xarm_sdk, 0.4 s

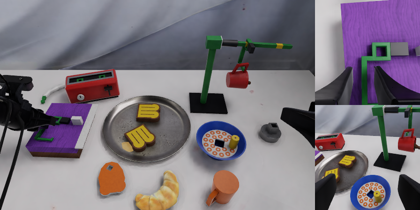R 265 -251 242, 82 47 -33, 41 -88 -24, 73. L 402 313 77, 51 -7 -86, -16 -99 -1, 25. Camera 17 -5 497, 73 0 -68, -1 -100 -1
right.set_servo_cartesian([265.3, -250.9, 242.4, -144.1, -66.0, -8.5])
right.set_gripper_position(622)
left.set_servo_cartesian([402.0, 313.1, 77.5, -179.4, -30.8, -9.5])
left.set_gripper_position(210)

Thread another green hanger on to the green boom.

right.set_servo_cartesian([265.3, -250.9, 242.3, -144.2, -66.0, -8.4])
right.set_gripper_position(634)
left.set_servo_cartesian([401.2, 312.7, 63.4, -179.8, -30.2, -8.7])
left.set_gripper_position(214)
